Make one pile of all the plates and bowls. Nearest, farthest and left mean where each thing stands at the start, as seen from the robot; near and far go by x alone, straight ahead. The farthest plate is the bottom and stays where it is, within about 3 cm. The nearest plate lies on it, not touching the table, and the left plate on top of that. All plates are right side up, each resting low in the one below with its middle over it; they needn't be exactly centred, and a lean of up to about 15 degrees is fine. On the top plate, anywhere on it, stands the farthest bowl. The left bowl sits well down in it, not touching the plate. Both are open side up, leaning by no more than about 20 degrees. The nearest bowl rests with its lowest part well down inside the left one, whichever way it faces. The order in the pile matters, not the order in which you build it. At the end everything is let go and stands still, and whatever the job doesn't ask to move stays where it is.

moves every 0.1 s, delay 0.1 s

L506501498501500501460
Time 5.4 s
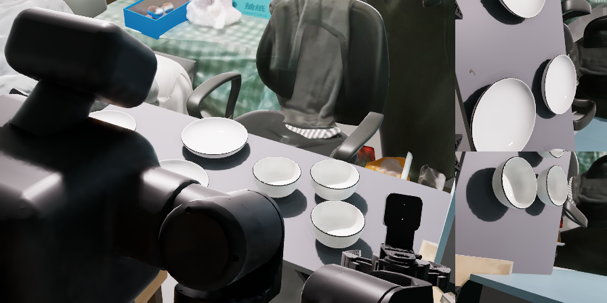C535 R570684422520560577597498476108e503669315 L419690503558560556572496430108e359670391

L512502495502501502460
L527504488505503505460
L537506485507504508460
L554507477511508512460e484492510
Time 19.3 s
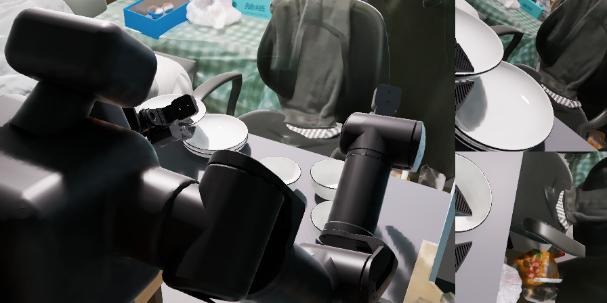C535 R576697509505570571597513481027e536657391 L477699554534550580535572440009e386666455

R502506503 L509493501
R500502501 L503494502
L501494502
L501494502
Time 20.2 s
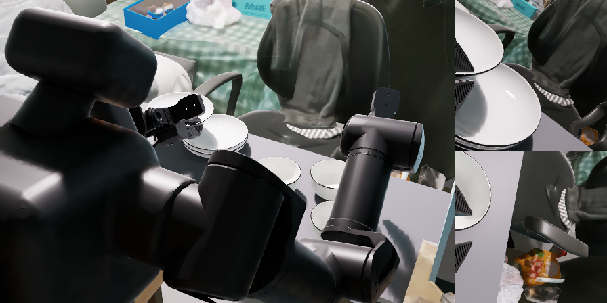C535 R576698510505570571597512481027e536656392 L480698554535549580535573441009e389665456

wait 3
R499507503 L507500499
R499514506 L513500497
R498525508 L529502492498500500492
R499530510 L539503490497501500492
R498525507e503496503 L545504488497502499492
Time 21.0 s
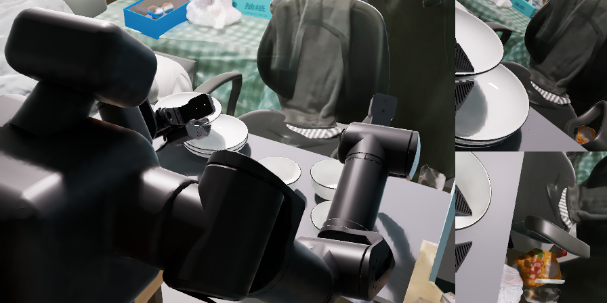C535 R576706513506570572597512481027e535656393 L490697552536549579535572439009e396665456

R498516505e505495501 L541509490
R503506501 L526519493
R502503499 L514525496
R502500499 L502524499
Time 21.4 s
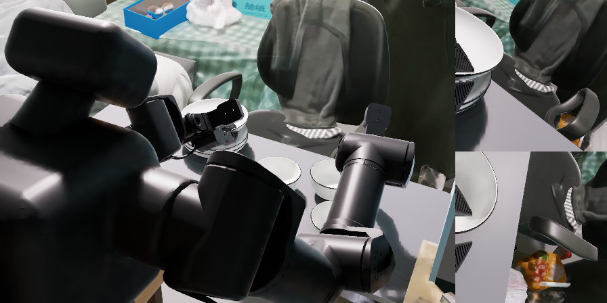C535 R575710515505570571597512481027e536655394 L502702550537549579535571439009e407665455

R502500499 L500519497
L500510498
Re506497497 L500506498
Re506498498 L501503498
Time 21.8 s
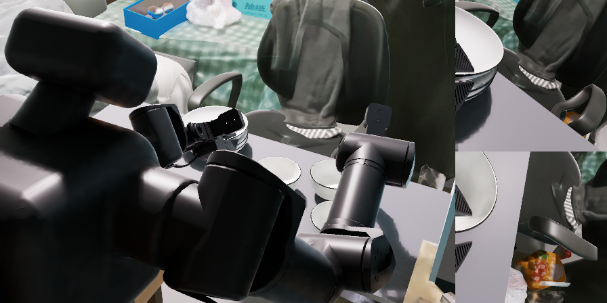C535 R575710515505570571597513481027e536655393 L502706550537550579535571439009e408666454

R503500498 L501503497
R499500500 L500503498
L500503498
hold
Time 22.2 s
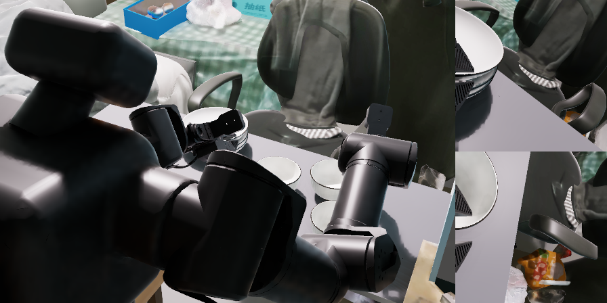C535 R576710515506570571597512481027e537655393 L502707549537550578535571438009e408666454

hold
hold
hold
hold
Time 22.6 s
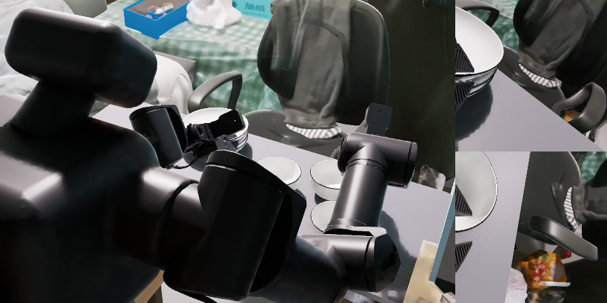C535 R575710515505570571597512481027e537655393 L502707549537550578535571438009e408666454

R501500500500500500474 L500500500499500500518
R500500500500500500474 L500500500499500500518
R500500500500500500483 L500495497500500500515
L499493491500500500506
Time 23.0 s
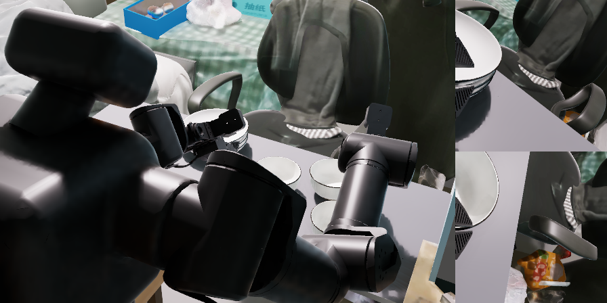C535 R576710515505570571597512481004e538654393 L502706549537550578535570438024e408666454

R500493500 L499484483497499498500
R500486500e509495498 L498478477493498496500
R499467503e510492500 L502472477487496490500e501500500
R500452504501501499497 L505472480482493486500e510499499
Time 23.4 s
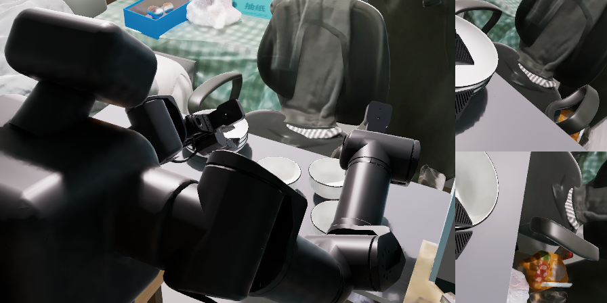C535 R575707513505572569597512480004e538653394 L502697541538555574542561433025e409666453

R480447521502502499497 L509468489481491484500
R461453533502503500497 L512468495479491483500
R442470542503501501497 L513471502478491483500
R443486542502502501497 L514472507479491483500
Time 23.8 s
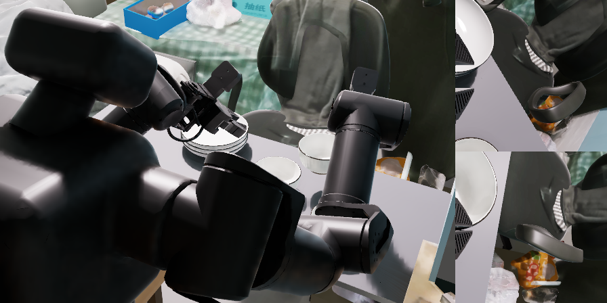C535 R563689523509570571596511476000e533650401 L507685538543565562563528427025e418663454

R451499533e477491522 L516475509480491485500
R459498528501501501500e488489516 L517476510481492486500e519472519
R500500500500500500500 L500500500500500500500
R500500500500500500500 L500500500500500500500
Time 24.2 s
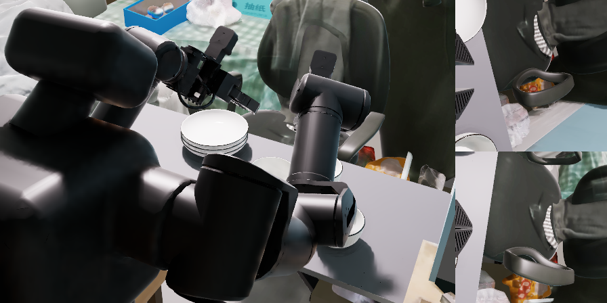C535 R547689532508570571596514476000e526647408 L511675542548567556572506431025e427656457

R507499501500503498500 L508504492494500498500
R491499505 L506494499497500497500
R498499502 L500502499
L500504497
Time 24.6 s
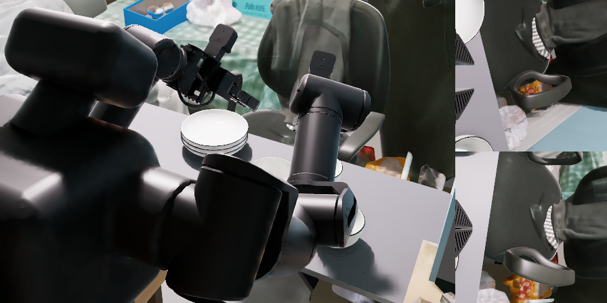C535 R549690532511570571596512474000e526647408 L513676541550569553572502431025e426656457

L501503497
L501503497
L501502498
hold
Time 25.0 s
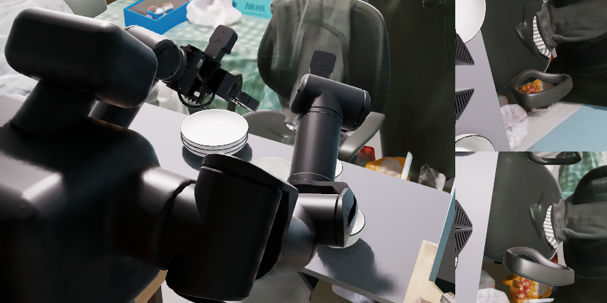C535 R549689532511570571596512474000e526647408 L513676540550569553572501430025e426656457

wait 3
R504501497500499500526
R507502494500499500526
R517505486500498500521
R521508480500495501508e529502479
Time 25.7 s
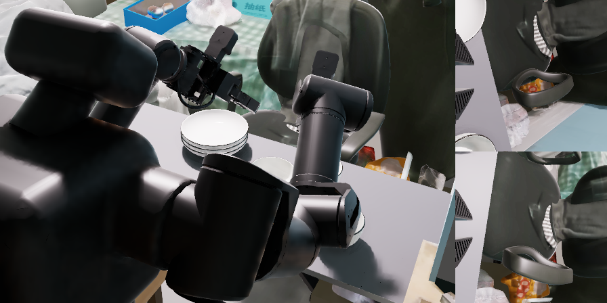C535 R551689531509569572596513476024e530648405 L513677540550569552571501430025e426656457

R532512474499494500500e537500473
R538514471499493498500
R531516476499494499500
R524518481499496499500
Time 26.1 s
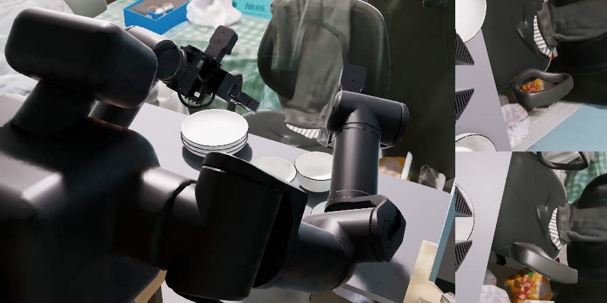C535 R564694522502569572598513485025e541648397 L513677540550569552571501430025e426656457

R514516490
R508515495
R502509498
R501505498
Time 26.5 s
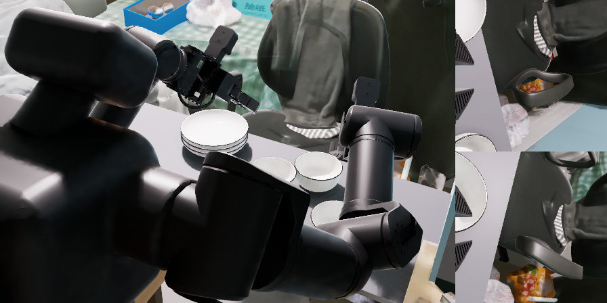C535 R568698520501570572598512486025e544648394 L513677540550569552571501430025e426656457

R500502499
R500502499
R500502499
R500502499
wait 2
R500508500
R500514501
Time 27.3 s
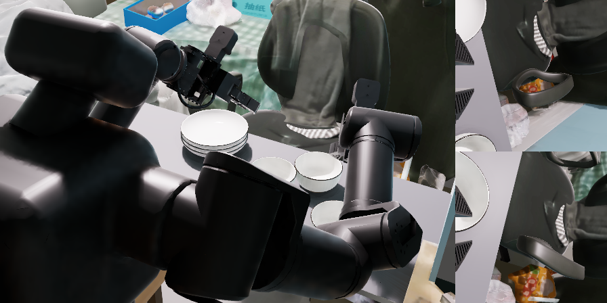C535 R568699520501569572598512487025e543648395 L513677540550569552571501430025e426656457

R499524504
R496529509
R496524508
R497514507
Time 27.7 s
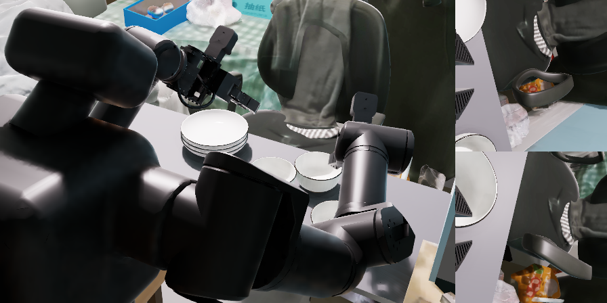C535 R568710522501570571598512486025e541648396 L513677540550569552571501430025e426656457

R499504504
R498500502
R499498502
R499498502
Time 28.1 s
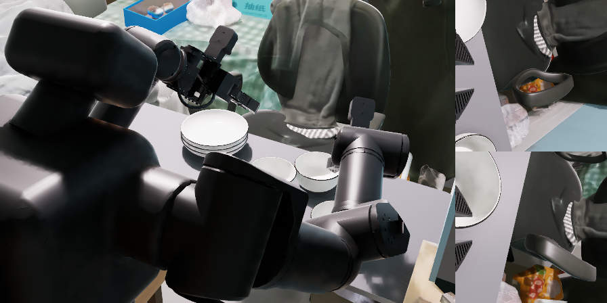C535 R568711523501570571598512486025e540648398 L513677540550569552571501430025e426656457

R498498502
R498499501
hold
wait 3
R500500500499500500475 L502500502498499499500
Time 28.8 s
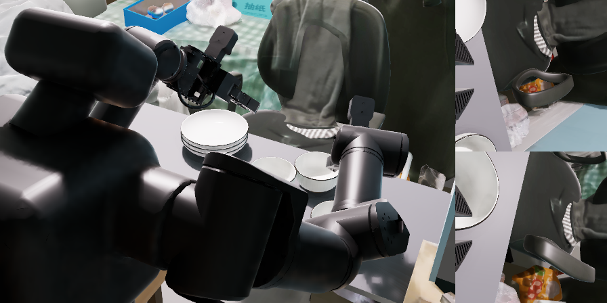C535 R567710523501570572598512487025e540648398 L513677540550569552571501430025e427656457

R500500500499500500475 L504500504496498497500
R501500500500500500484 L507497507493497494500
L508497509490496493500
R501495499 L508499511494497496500
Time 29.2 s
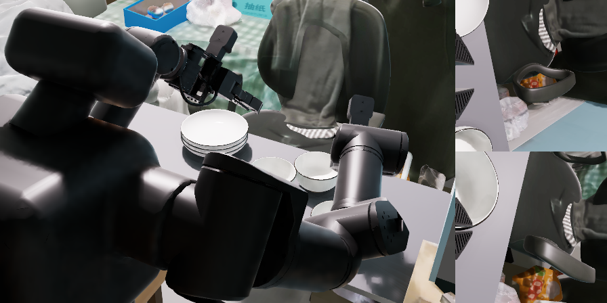C535 R567710523501570571598512487004e540647398 L516678542553571547573489433025e428654459

R500489499 L508501511
R501475500 L506501505
R501463502501501500497 L502499502e491496509
R492449510502503500497 L501497501e489497510
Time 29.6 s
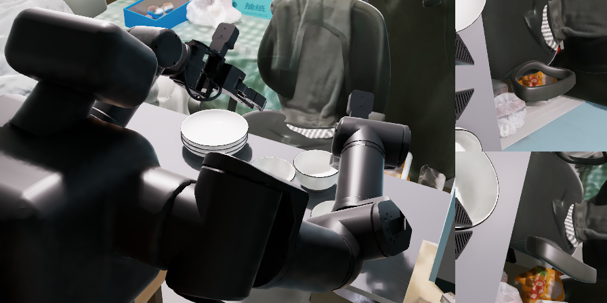C535 R566704522501572570598512486004e540647399 L519678543554571545573486433025e428650461

R481443516502505500497 L496500505
R464460525502504500497
R455479530503503501497e479496520 L501498501
R457496524e482497516 Le490497508
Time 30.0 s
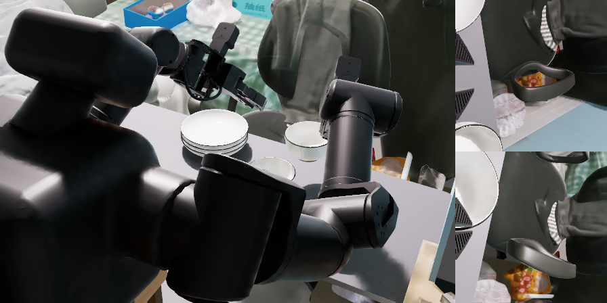C535 R555690529507571571597512479004e536645404 L518678545553571547574488434025e425650463

R468500518500501500497 Le488496509
R479500513 L496502504
R485498510
R495497505
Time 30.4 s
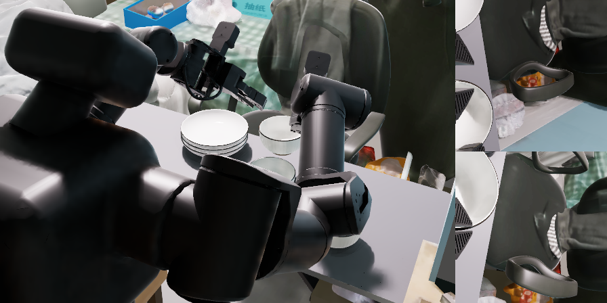C535 R545691534507571570597512478004e530644408 L518677545553570547574488434025e423649465

R499497503e505497499 Le492498506
R500496503e506497499 Le492498505
R504497501 L498501502
R504497501
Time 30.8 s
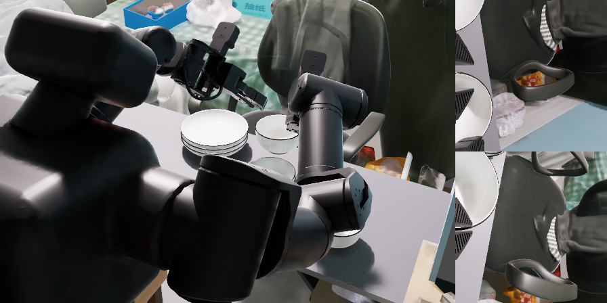C535 R544691535507571570597512478004e531643408 L518678545553571547574488434025e422648466

R502497501
R501497501
R501498501
R501498501
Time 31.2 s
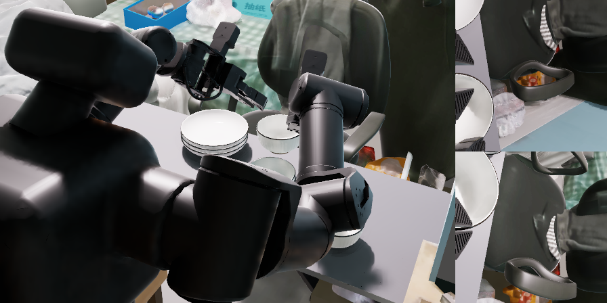C535 R544690535507571570597512478004e531643408 L518678544553571547574488434025e422648466

hold
hold
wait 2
L502507502499500499500
L505513503499499498500
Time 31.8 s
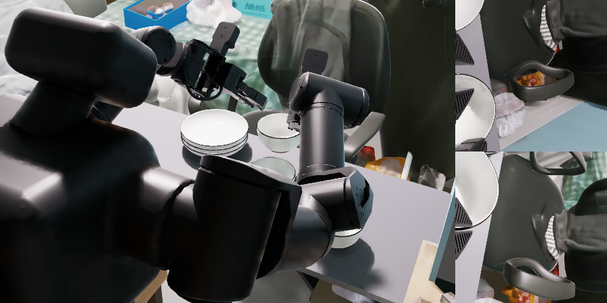C535 R544690535507570571597512478004e531643408 L519678545554570546574486434025e422648466

L507524505
L510531504499500499500e497499502
L508527502e496497504
L502519504
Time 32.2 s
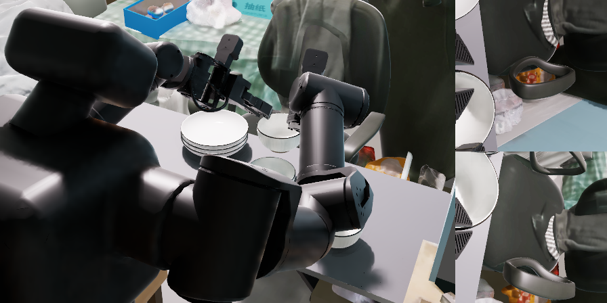C535 R544690535507570571597512478004e531643408 L522688547555570546574485435025e421648466

L503507501
L501502500
L502499499
hold
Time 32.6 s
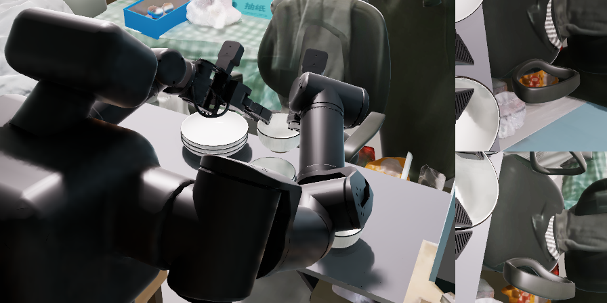C535 R544690535507570571597512478004e531643408 L522690548555570546574485435025e421648467

hold
hold
hold
hold
L500500500500500500475
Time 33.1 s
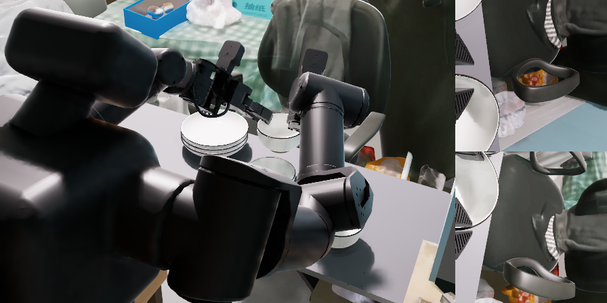C535 R544690535507570571597512478004e531643408 L522690547555570546574485435025e421648467

L500500500500500500475
L500500500500500500483
hold
hold
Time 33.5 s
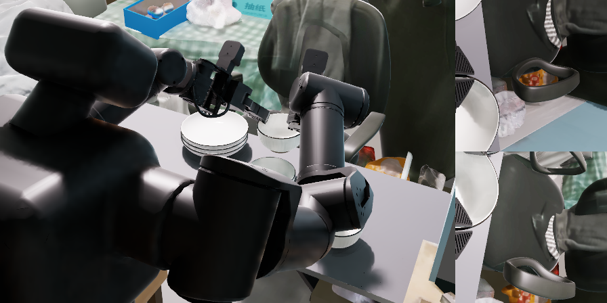C535 R544690535507571571597512478004e531643408 L522690547555570546574485435003e421648467

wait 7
R500500500500501500523
R500500500500501500523
R499493497500500500519
R498487493500500500507
R502477482e516504486 Le494496505
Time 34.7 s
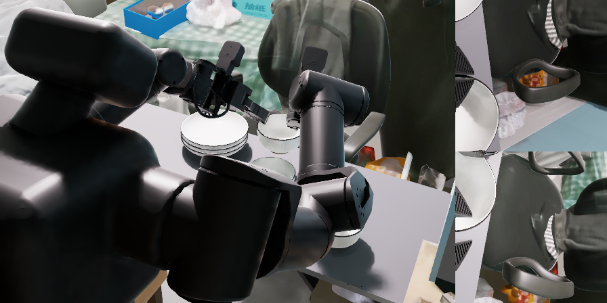C535 R544686534508570571597512478025e533644406 L522690547555570546574485435003e421648467

R506471471e521507480 Le493495506
R515478452501500497500 L494499506
R516488438502500497500 L491499506
R521503428501501496500 L480499513500497499497
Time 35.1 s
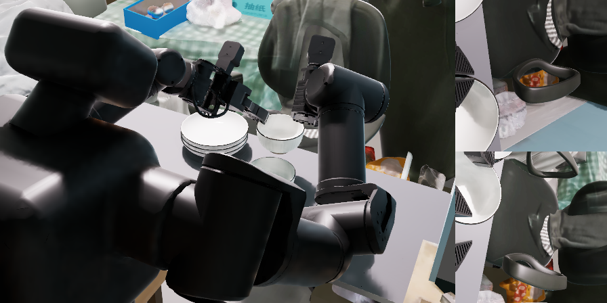C535 R548676517509569572597511478025e540650395 L521690549555570546574485435003e418647468

R520506428502501496500 L472499518500495500497
R520508427501501496500e520520429 L461500524499493500497
R520508426501501496500e521510423 L455499528499491500497
R523508426501502495500 L450500532500489500497
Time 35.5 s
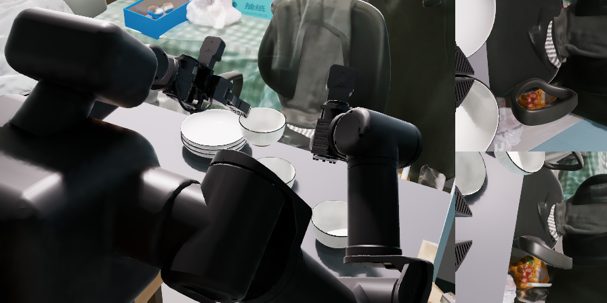C535 R556677489512565575597507478025e546659368 L505690558549570552581486442003e411648469

R520509426501501495500 L451499531500489500497
R519508426501501496500 L454499529500491500497
R521509424500502495500 L458499527500493500497
R521509424500502495500 L468509520499495500497
